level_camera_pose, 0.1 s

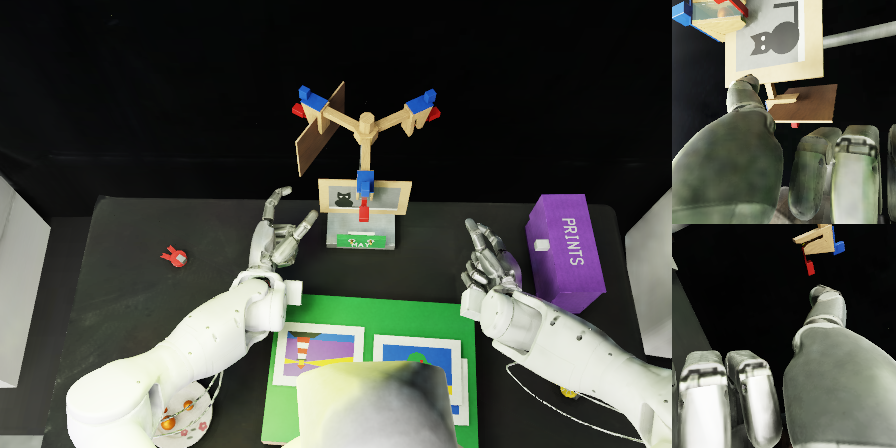R 256 1080 522, -63 -4 78, -35 -88 -33, 95, tips -62 -44 199, -61 -154 198, -22 -77 99, -1 -79 92, 17 -86 81. L -67 1058 560, 80 -13 59, -46 49 74, 95, tips -60 47 197, -64 158 196, -20 76 100, 0 78 94, 19 84 83. Camera 1232, 0 90 45, 100 1 0
R564770381437496578465412467095t500500500i500500500m500500500r500500500l500500500 L483765390580487559454549574095t500500500i500500500m500500500r500500500l500500500

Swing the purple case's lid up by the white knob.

R565770381441495580471409472095
